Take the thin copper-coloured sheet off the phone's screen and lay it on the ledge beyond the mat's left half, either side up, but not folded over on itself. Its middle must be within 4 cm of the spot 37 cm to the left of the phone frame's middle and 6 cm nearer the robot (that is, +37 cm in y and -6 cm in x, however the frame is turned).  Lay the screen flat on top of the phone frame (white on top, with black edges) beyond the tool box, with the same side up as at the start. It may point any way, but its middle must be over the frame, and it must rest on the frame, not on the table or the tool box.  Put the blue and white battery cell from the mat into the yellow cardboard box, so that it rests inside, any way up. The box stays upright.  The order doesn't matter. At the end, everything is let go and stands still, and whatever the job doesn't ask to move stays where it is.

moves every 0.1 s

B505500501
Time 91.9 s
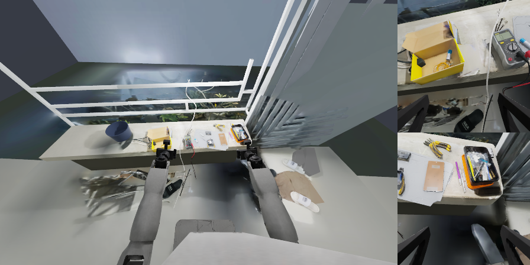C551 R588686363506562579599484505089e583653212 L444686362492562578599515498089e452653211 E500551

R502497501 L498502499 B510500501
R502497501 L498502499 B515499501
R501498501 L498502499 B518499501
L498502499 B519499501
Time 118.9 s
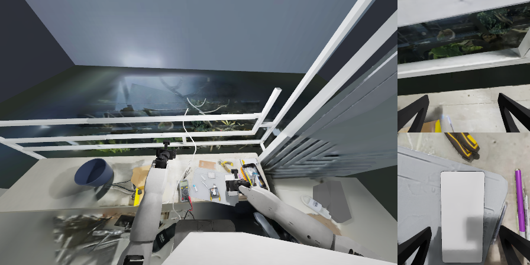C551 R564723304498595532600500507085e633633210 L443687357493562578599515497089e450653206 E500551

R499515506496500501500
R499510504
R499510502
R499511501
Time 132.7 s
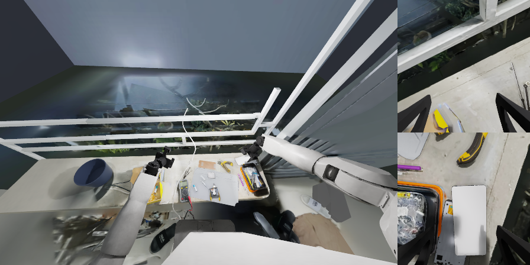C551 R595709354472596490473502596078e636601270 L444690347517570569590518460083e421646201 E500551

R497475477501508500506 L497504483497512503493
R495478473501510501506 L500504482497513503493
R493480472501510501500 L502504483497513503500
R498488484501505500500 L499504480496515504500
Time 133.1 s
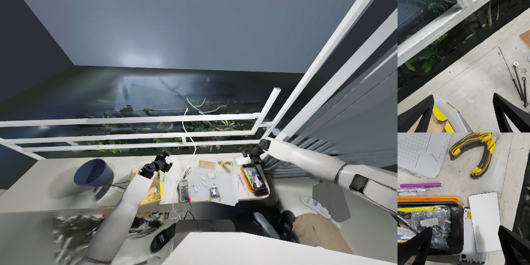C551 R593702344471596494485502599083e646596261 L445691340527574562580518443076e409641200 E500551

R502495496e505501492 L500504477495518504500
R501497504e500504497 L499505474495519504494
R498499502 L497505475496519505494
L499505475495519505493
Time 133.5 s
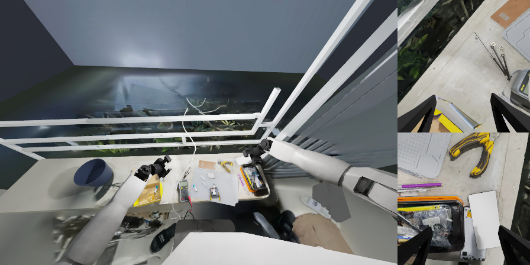C551 R593701344471596496486500599083e647597259 L446694330538579548562517423070e396632201 E500551

L500505474495520504500
R500498502 L499504476496519504494
R500498502 L498503478496519504500
L500503478496519504494
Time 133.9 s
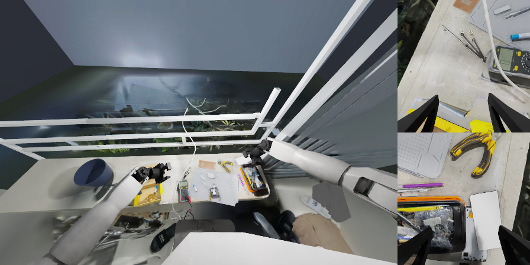C551 R593701344471596495486500599083e647597259 L447696318546584530537512408063e385624203 E500551

L500502479496519504500
L499502479496519504495
L499502479496519504500
L500503481496519504495
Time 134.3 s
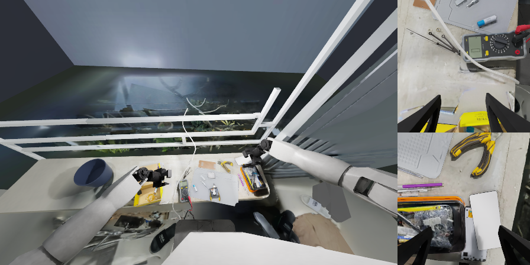C551 R593701344471596495486500599083e647597259 L448698308548587511510507401057e380618208 E500551

L501503483496519504500
L503502487496519503494
L505501490496519503500
L513505492499519504494
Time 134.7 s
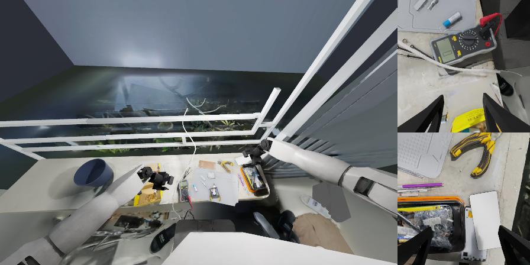C551 R593701344471596495486500599083e647597259 L451700300544590492482500402050e379617214 E500551

L522507494503519504500
L532509498503518503495
L538509502503517502500
L530504508503512501500
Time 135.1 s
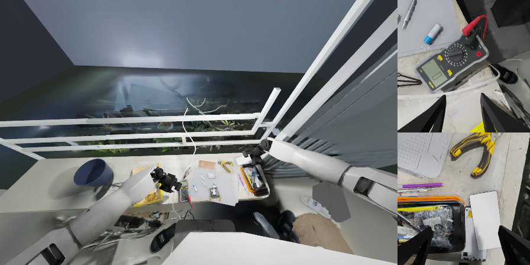C551 R593701344471596495486500599083e647597259 L462705297536592484458501409044e384622220 E500551

L529504510503512501500
L529509507503515503500
L525506508502511502500
L531504507502512501493
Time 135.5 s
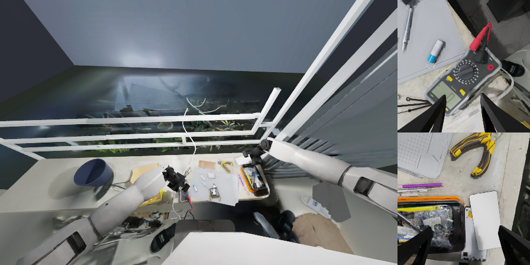C551 R593701344471596495486500599083e647597259 L472708298530594481443501418043e391628226 E500551

L532507506503515502493
L524506508503512502500
L529505507502511501500
L526507506502513503500
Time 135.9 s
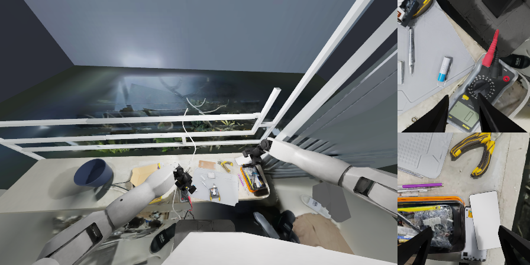C551 R593701344471596495486500599083e647597259 L482712299522595479429501430037e399632232 E500551

L525506507502512502500
L519501506502507500500
L513501505501505501493
L510503503501506502493
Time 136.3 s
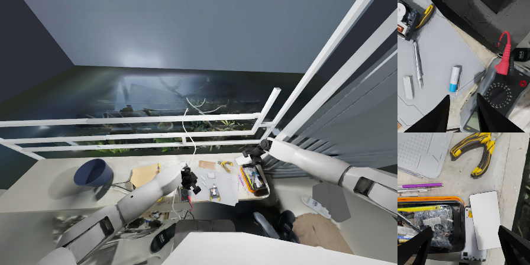C551 R593701344471596495486500599083e647597259 L488713300518596478422501438032e404635237 E500551

L512504503501506501500
L514502503501505500500
L510502503501504501500
L508501503501504501500
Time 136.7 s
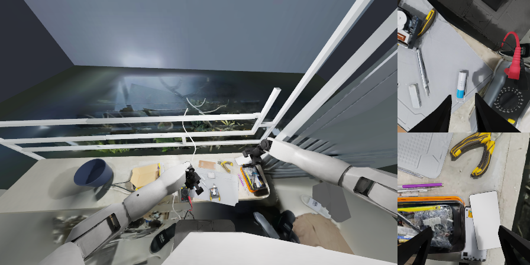C551 R593701344471596495486500599083e647597259 L493714300516596478418501443030e408636239 E500551

L507501503501504501500
L508502502501504501500
L507502502501504500500
L505500502
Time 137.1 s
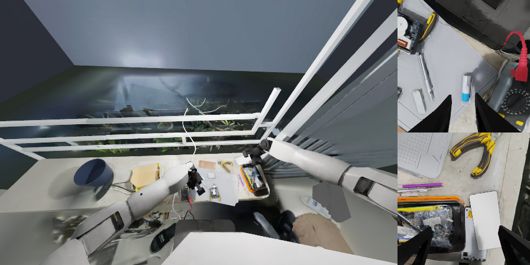C551 R593701344471596495486500599083e647597259 L495715300514596478415501447030e410637241 E500551

L501500502
L500500502
L500500502
hold
hold
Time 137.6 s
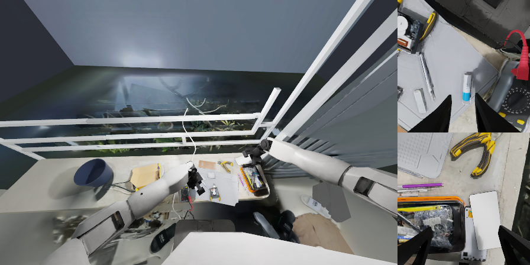C551 R593701344471596495486500599083e647597259 L495715301514596478415501447030e410637241 E500551

hold
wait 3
L498508501501500501500
L495517503502501502500
L495521502502502502500
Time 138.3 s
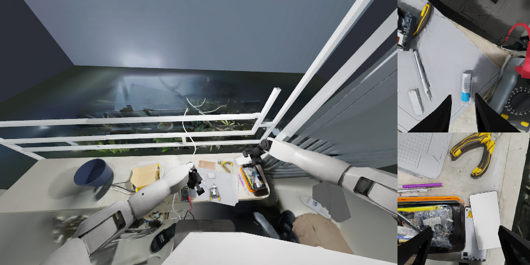C551 R593701344471596495486500599083e647597259 L494719302512597480414500449030e411637241 E500551

L496518501502501502500
L497513502502501501500
L499508502
L499509501
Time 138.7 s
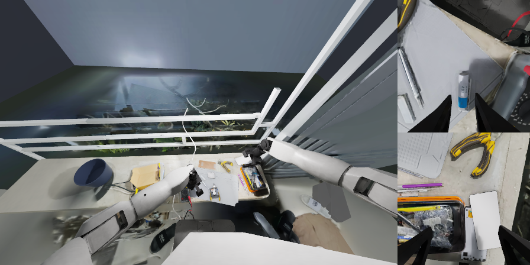C551 R593701344471596495486500599083e647597259 L493724302510598481414500450030e412638241 E500551

L500510501
L500512500
L500511500
L500511500
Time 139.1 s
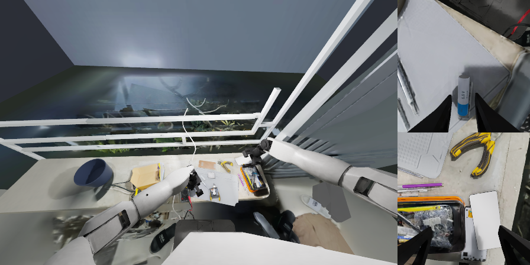C551 R593701344471596495486500599083e647597259 L492729303510598482414500450030e413639241 E500551

L500510500
L500506499
L500503499
L501502500
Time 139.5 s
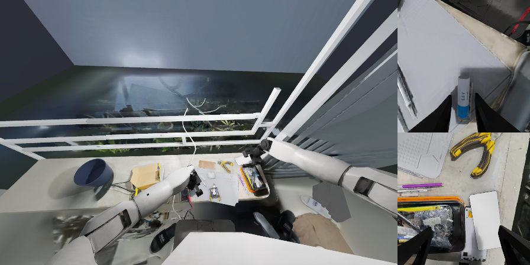C551 R593701344471596495486500599083e647597259 L492729303510598481413499451030e414639242 E500551

L500501500
L500500500501499500495
L500500500501499500495
L500500499500499500492
L499501499500499500492
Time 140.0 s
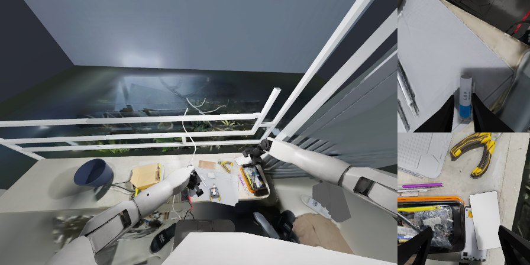C551 R593701344471596495486500599083e647597259 L493729303510598482413500450021e414639242 E500551

L499501498500500500492
L499501498500500500492
L499501498500500500493
L499501498500500500494
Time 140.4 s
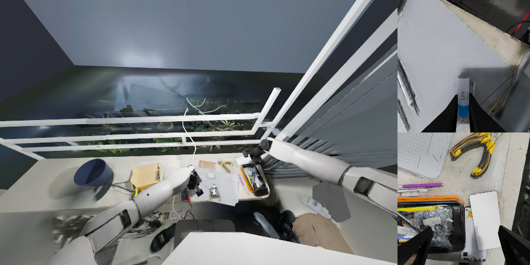C551 R593701344471596495486500599083e647597259 L493729303511598482413500450014e414639241 E500551

L499501498500500500495
L499501499500500501495
L499501499499500501506
hold
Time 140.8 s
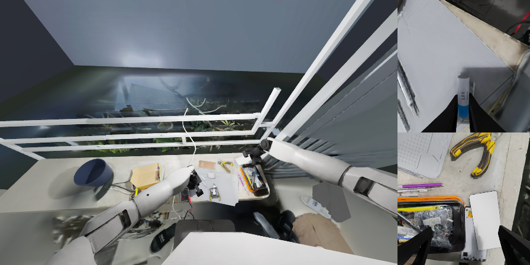C551 R593701344471596495486500599083e647597259 L493729303510598482413500450014e414639241 E500551

hold
hold
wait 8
L499479492499500498500
L499457483497500497500
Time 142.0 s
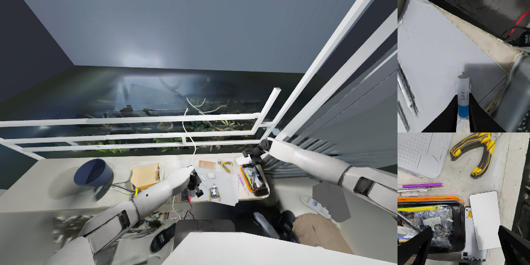C551 R593701344471596495486500599083e647597259 L493725300510597480413499451014e412638240 E500551

L490451483498496497500
L479458489499493498500
L473471492499487499500
L471480492500482500500
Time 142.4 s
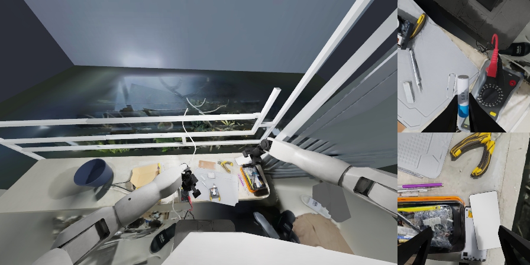C551 R593701344471596495486500599083e647597259 L486709296516597480421500439014e400633235 E500551

L469485492500482500500
L466485491499483500500
L475489495500488500500
L474491496501489500500
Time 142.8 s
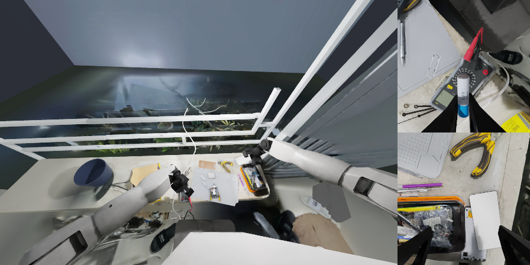C551 R593701344471596495486500599083e647597259 L474704294519597483435500424014e390627227 E500551

L471490496500487499500
L471491493499488499500
L467495496500486501500
L470496497501482500500
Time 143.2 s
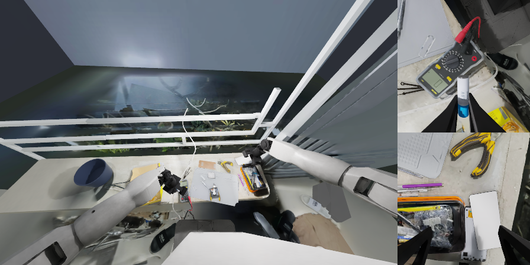C551 R593701344471596495486500599083e647597259 L464701294523597488452500412014e383621220 E500551

L474497495500481499500
L476500492499481500500
L474502494500481500500
L471501495500481499500
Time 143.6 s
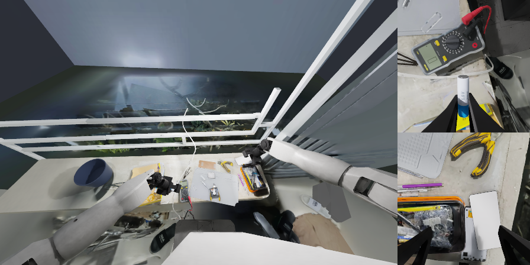C551 R593701344471596495486500599083e647597259 L454701293527596495478501402014e378616212 E500551

L467502493499481499500
L465503493499481500500
L466504492500482500500
L466503492500482499500
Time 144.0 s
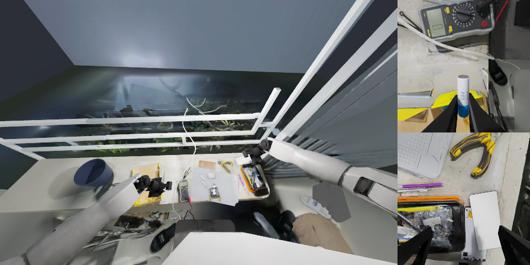C551 R593701344471596495486500599083e647597259 L441701292529596503505502400014e373610204 E500551

L466503491499481499500
L466504491499481500500
L467505492499481500500
L467504491499481499500
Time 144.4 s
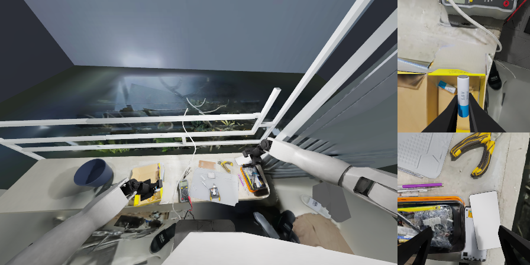C551 R593701344471596495486500599083e647597259 L428701292529595511532501405014e371606195 E500551

L480503493499489499500
L484504493499490500500
L484502497499489499500
L481500498500488499500
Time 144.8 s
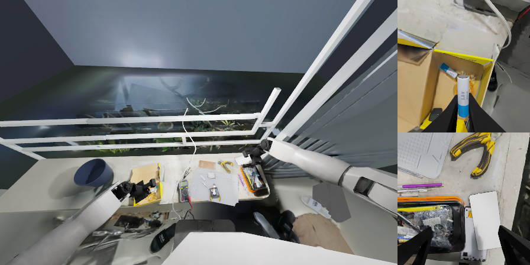C551 R593701344471596495486500599083e647597259 L420702290528595514547500412014e372605190 E500551

L489500497500493500500
L491502497500494500500
L491501499500494500500
L491500500501494500500
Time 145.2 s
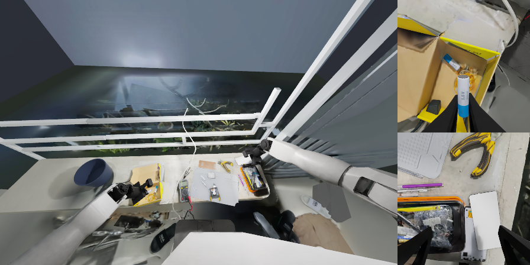C551 R593701344471596495486500599083e647597259 L416703289526595516554500416014e373605186 E500551

L491499500501494500500
L492500499500495499500
L493500499500495500500
L492500501501495500500
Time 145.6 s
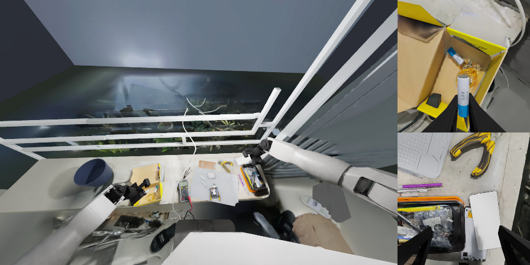C551 R593701344471596495486500599083e647597259 L412703289525595518560499420014e374605184 E500551

L494499501501496500500
L498499500
L499499501
L499498503
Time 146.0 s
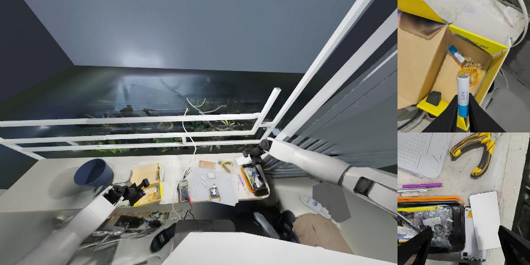C551 R593701344471596495486500599083e647597259 L412703288525595519562499421014e374605183 E500551

L499498503
L499498502
hold
hold
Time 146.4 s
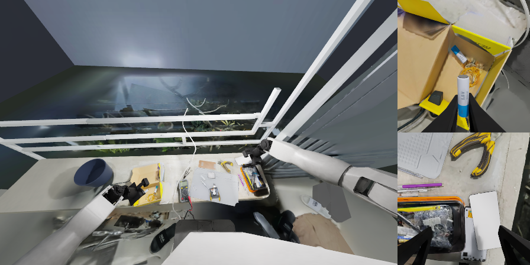C551 R593701344471596495486500599083e647597259 L411703289525595519562500421014e374605184 E500551

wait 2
L498506502498506504500
L495511505496512507500
L492512511495516510500
L487507519497515510500
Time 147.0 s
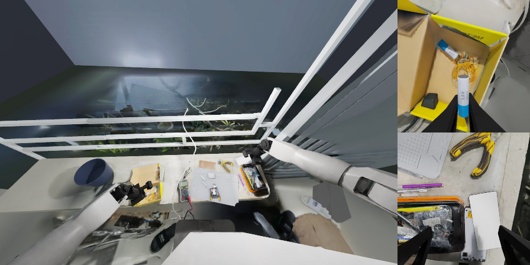C551 R593701344471596495486500599083e647597259 L411709288519598509550498413014e372605191 E500551

L489508519497516511500
L491511516496516510500
L494519513498512507500
L494522513500507505500
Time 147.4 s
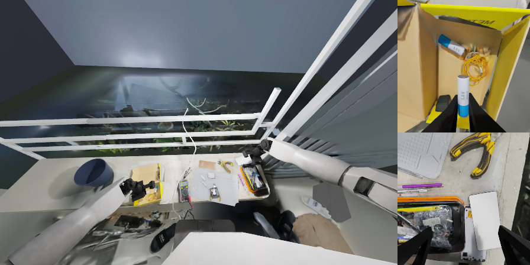C551 R593701344471596495486500599083e647597259 L408715291508600502534499406014e371607201 E500551

L496519510500503502500
L500516505
L501514502
L501512502
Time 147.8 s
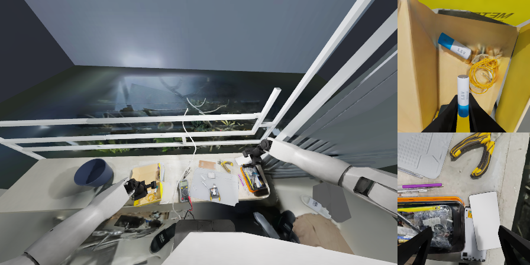C551 R593701344471596495486500599083e647597259 L407722293508600502533499405014e374611203 E500551

L501510502
L501508502
L501507503
L500507502
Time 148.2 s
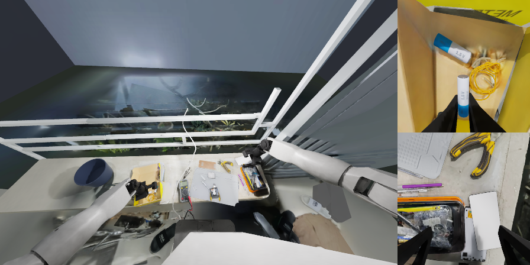C551 R593701344471596495486500599083e647597259 L407725293508600501533499406014e376614204 E500551

L500507502
L500506502
L501503502
L501501502
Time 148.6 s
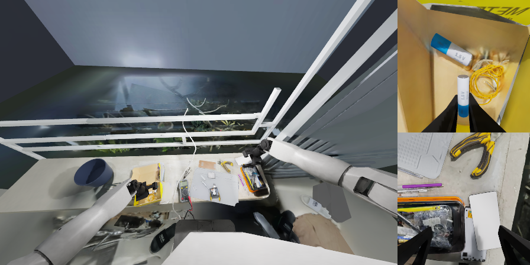C551 R593701344471596495486500599083e647597259 L408727293508600501533499406014e377615204 E500551

L500500502
L500500502
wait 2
L500500501500500500514
L500500501500500500513
